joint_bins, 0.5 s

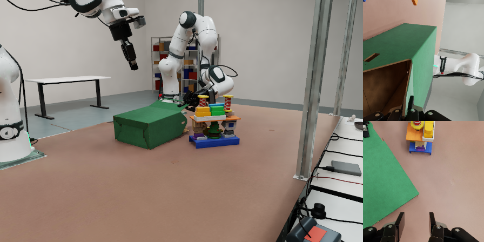R joints 50 -24 -6 -136 0 130 -11, 356 -169 363, 18 25 -95, 82 -57 0, 39. L joints 18 23 -35 -136 -66 112 51, 337 171 150, -40 -87 -29, 3 -33 94, 4. Camera 1120 -907 397, -57 79 -24, 81 58 0

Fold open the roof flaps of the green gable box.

128 128 128 128 128 128 128 113 115 66 112 113 111 135 71 0
